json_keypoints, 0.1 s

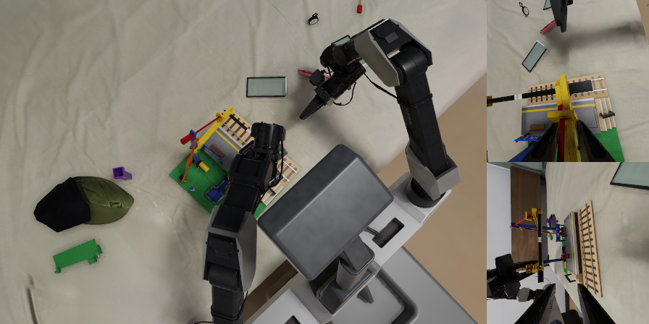R 337 -244 141, 2 91 -41, -2 -41 -91, 26. L 319 -55 171, 22 -20 -96, -97 2 -23, 21. Camera 207 104 1060, 15 -14 -98, -67 -74 0
{"right": {"points": [334.5, -353.8, 189.9, 337.0, -235.0, 161.5, 336.2, -253.7, 119.9]}, "left": {"points": [292.8, -31.4, 286.0, 299.1, -54.4, 166.7, 338.7, -55.3, 175.8]}}

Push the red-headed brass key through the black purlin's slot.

{"right": {"points": [335.3, -377.8, 194.8, 347.0, -262.6, 155.8, 345.2, -285.1, 115.8]}, "left": {"points": [292.8, -31.5, 286.0, 299.4, -54.4, 166.8, 338.2, -55.3, 175.7]}}
